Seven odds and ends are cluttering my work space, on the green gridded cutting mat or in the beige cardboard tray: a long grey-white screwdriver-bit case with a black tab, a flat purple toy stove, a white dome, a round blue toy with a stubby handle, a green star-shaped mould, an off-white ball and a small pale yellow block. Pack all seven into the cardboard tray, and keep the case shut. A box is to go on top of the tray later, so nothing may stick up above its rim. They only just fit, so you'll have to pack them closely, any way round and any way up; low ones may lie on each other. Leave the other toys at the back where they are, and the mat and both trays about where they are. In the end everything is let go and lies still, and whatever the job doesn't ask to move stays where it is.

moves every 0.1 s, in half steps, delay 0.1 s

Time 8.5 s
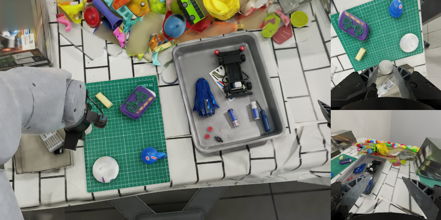C576 R597702315459558570587502549079e630623205 L446733298501600500490500400034e446596272

L376508467500468500490
L376510470501470502490
L393512474501474502490
L411514476500478500490
L439512481500486500490
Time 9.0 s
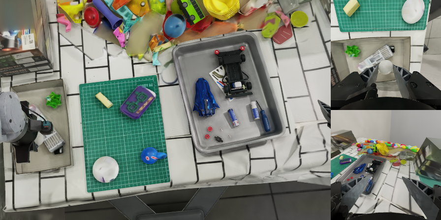C576 R597702315459558570587502549079e630623205 L418736291500600501514500401034e432597267

L457510487500490500490
L482506494
L493502495
hold
hold
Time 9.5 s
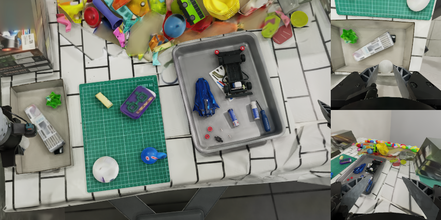C576 R597702315459558570587502549079e630623205 L413737290500600501518501402034e428599266

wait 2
L498502491499502498490
L495500485500504500490
L497502490
L499504498
L498512501
L500520500
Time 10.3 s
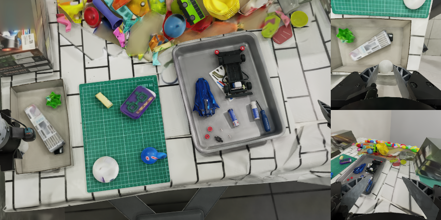C576 R597702315459558570587502549079e630623205 L412738288500600501517500401034e427600266

L497528500
L492532499
L493534498
L496534498
L500530500
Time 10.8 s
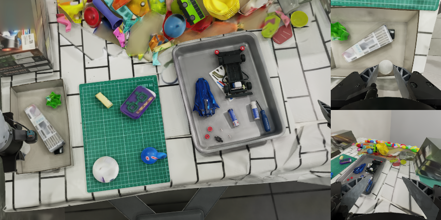C576 R597702315459558570587502549079e630623205 L411745288500600501517501401034e426605268

L500524500
L500516500
L500510500
L501506502500500500514
L500504503500500500512
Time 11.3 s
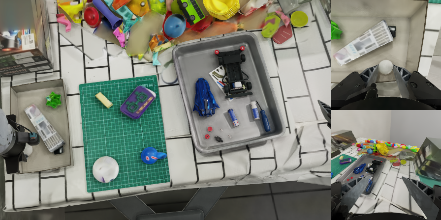C576 R597702315459558570587502549079e630623205 L411749288500600500517500401037e426609269

L500502503500500500508
hold
hold
hold
L502492499
L502484499
